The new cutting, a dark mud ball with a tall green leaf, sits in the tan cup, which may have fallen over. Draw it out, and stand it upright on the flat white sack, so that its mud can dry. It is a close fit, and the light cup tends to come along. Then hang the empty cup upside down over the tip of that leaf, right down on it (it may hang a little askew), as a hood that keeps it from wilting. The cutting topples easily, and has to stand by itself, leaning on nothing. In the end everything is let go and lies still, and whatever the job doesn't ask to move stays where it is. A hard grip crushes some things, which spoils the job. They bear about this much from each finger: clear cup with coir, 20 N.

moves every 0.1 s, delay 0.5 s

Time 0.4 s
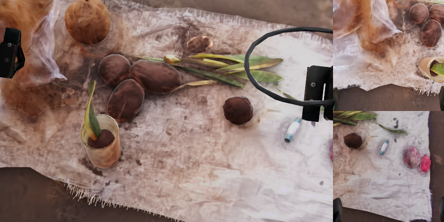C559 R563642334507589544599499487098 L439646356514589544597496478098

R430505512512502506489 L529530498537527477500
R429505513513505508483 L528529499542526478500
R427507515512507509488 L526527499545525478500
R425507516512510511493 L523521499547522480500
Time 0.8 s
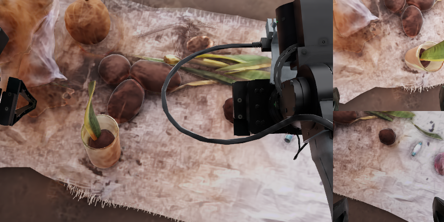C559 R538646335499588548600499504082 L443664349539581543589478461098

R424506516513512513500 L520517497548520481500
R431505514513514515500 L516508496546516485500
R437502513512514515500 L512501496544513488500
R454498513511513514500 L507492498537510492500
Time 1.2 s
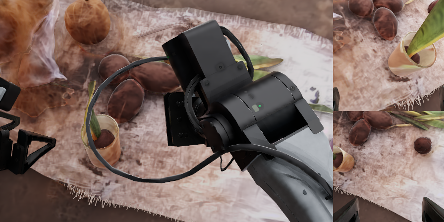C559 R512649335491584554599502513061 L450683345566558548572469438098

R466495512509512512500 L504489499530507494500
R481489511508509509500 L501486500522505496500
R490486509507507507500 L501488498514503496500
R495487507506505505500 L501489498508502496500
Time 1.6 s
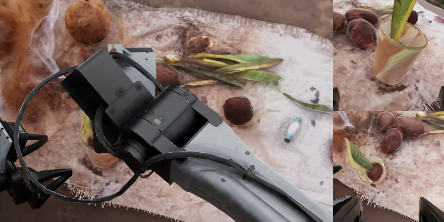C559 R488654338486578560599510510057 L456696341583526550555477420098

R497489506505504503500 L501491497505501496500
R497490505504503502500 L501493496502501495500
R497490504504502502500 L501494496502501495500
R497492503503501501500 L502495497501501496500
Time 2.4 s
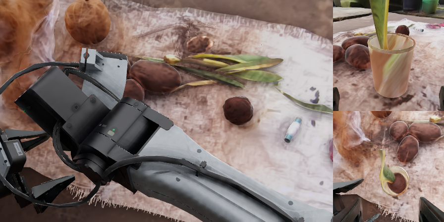C559 R477655341485572568598520500057 L458695342587507548548501413098

hold
L499500502
L498499503
L499500502
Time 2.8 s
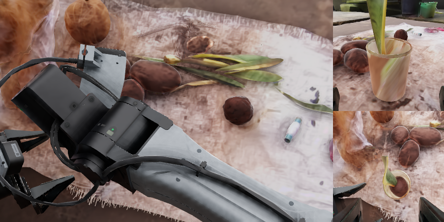C559 R477654341486571569598520500057 L458694341588505548548500412098

hold
hold
hold
R498504503500501500500 L503502505500503500500
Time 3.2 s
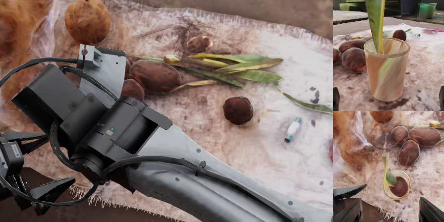C559 R477654341486571569598520500057 L458694340588505547548498412098

R496508507 L506503509500506500500
R493516514500503500500 L516505517501514500495
R491522521500504501500 L526505523502520501495
R491526524500504501500 L533506523502522501495
R494526527500504501500 L535505520501521501495
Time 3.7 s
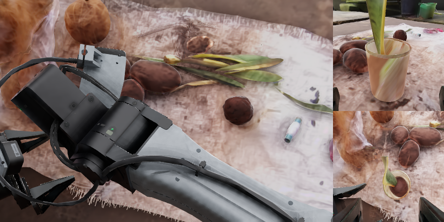C559 R477654341486571569598520500057 L458694341588505547548498412098

R497525525 L532505512500517500495
R498525522 L528505508499514500495
R499522516 L520504504499510500495
R498519511 L515502503499507500495
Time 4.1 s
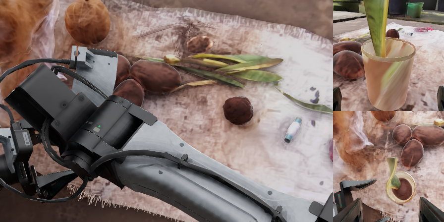C559 R473659345487571569598519499057 L465697347595505530530499405093

R499515505498498500495 L509501501499504500495
R500512502498498500495 L506501499499503500495
R502512500498498499495 L504502498498502500495
R503512499498498498495 L504501498499501500495
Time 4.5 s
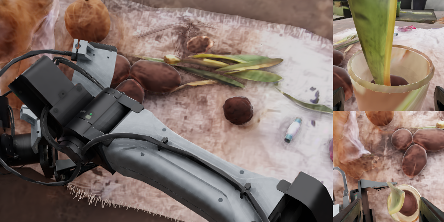C559 R472664353489570571598520495057 L473698350599505514514499401087

R504512499497498498495 L503501498499501500495
R504511498497498498495 L503501498499501500495
R503509499498499499495 L503501498500501500495
R501506498498499499495 L502501498500501500495
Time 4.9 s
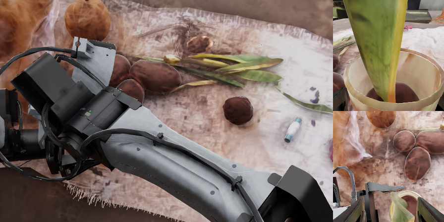C559 R471665355488569571597522495052 L476698351599505511511499401079

R500502499499499500495 L501502499500500500495
R500500500500500500495 L500501500499500500495
R500500500500500500495
R501500500500500500495
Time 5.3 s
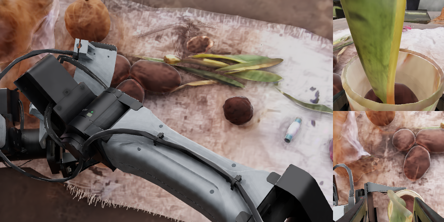C559 R472668355488570570598520496045 L476698351599505510510499400072

R501500500500500500495
R501500500500501500495
R500499500500501500495
R500499500500501500495
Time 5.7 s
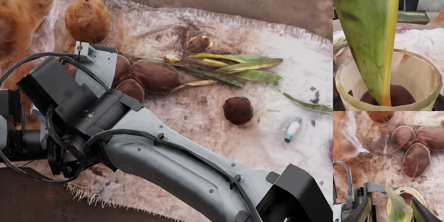C559 R472668354488571569598520497038 L477698351600504509509498400068

R500499500500500500495
R500499500500501500495
R500499500500501500495
R500499500500500500495
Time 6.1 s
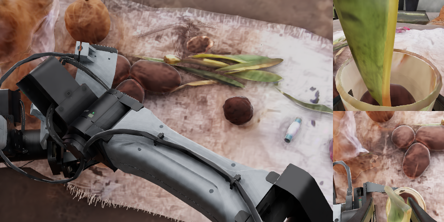C559 R472669354488571569598520497033 L477698351600504509509498400068

R500499500500500500495
R500499500500500500495
hold
hold
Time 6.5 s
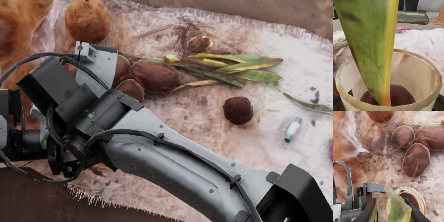C559 R472669354488571569598520497026 L477698351600504509509498400068

hold
hold
hold
hold
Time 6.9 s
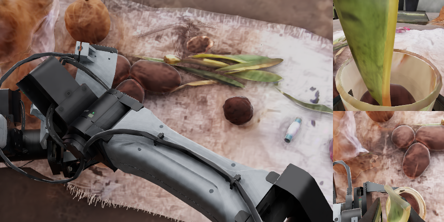C559 R472669354488571569598520497019 L477698351600504509509498400068

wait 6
R500500500500500500492
R500500500500500500492
R500500500500500500489
R500500500500500500491
R500500500500500500493
R500500500500500500494
R500500500500500500495
R500500500500500500495
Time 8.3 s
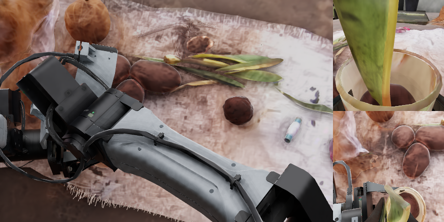C559 R472668354488571569598520497010 L477698351600504509509498400068

R500498501501500500494
R500496501
R499489502503500501495
R499481503504500501495
R499469503504500501495
R499457503504500501495
R499446502503500501495
R500439501
R502440500502500502495
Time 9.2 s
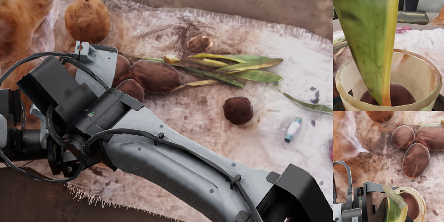C559 R472668354488571569598520497007 L477698351600504509509498400068

R503446498
R503461498501500501495 L500501498
R503478498 L500501498
R503492498 L500501498
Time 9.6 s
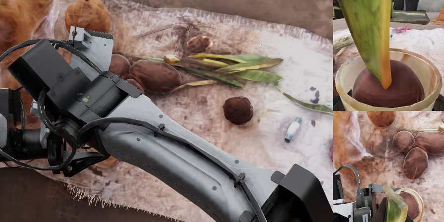C559 R471658355489572568598519497007 L477698351599505509509499400068

R502497499 L500500498
R501495500
R499492501
R498490502502500503495
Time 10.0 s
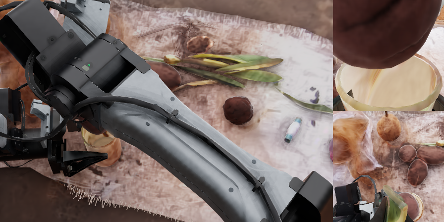C559 R471643355487570570598522497007 L477698351599505509509499400068

R498490502503500503495
R498491502503500503495
R498494502502500502495
R498494502
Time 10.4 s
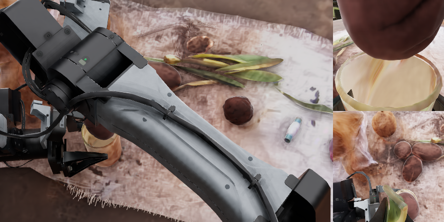C559 R473644354490573568598517496007 L477698351599505509509500400068

R499494501
R499495501
R500496501
R500496500
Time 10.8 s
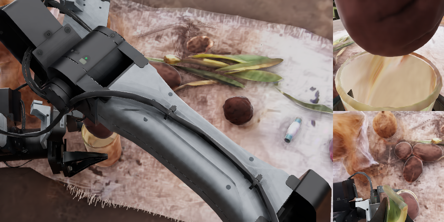C559 R472643354489572568598518497007 L477698351599505509509500400068

R500497500
R501497500
R501498500
hold
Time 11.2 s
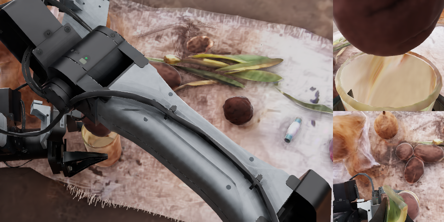C559 R472642355488572569598519497007 L477698351599505509509500400068

hold
hold
R505499500
R508499501
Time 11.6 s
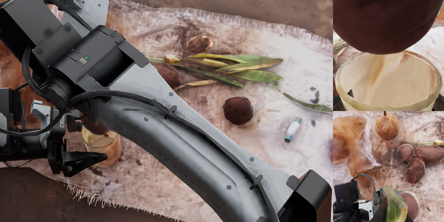C559 R472642355488571569598520497007 L477698351599505509509500400068

R517499502
R523499502
R532503502
R535506502 L500499499
R539512502 L500494500
R541515503 L501490501498500500500
R540520503499497500495 L501483506491500499500
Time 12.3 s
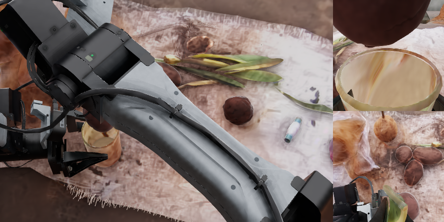C559 R474641356488571570598520496006 L477698351599505509509499400068

R537522503499496501495 L502477511486500499500
R530527503500495501495 L503468519477501497500
R525531503500494501495 L505460525471501495500
R517535503500494501495 L508454529459502494500
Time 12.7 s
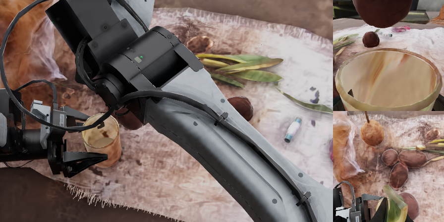C559 R488642357490571570598520493006 L477698351599505509509498400068

R512535503501494502495 L510452528448501493500
R505533503501495503495 L512450527437501493500
R501531503502495503495 L513449525429501493500
R497526503502496503495 L515446522424501494500
